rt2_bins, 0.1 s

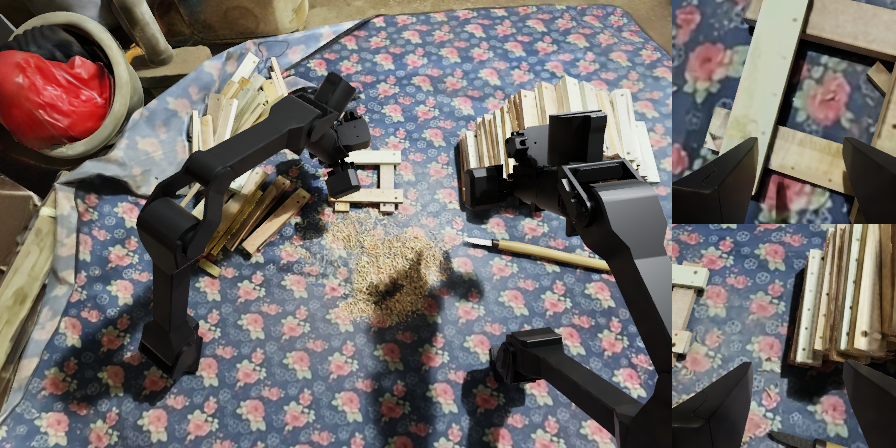R 292 -261 202, 61 11 -79, 17 -99 0, 45. L 397 9 63, 22 -35 -91, -95 -29 -12, 43. Camera -40 4 781, 38 3 -93, 3 -100 -1

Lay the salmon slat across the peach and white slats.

0 128 128 128 128 128 128 122 114 145 129 122 130 148 123
